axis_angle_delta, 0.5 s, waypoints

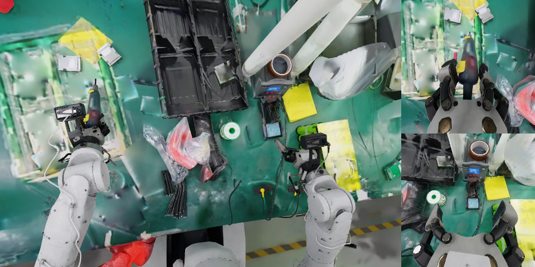R 454 -250 201, 79 11 -60, 16 -99 2, 120. L 507 403 148, 66 13 -74, 22 -97 3, 48. Camera 444 192 965, 2 -16 -99, 0 -99 16

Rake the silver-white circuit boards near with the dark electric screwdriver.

left position: 6.6 -3.6 2.3; rotation: -0.06 0.52 0.85 5.4; gripper: 0.5
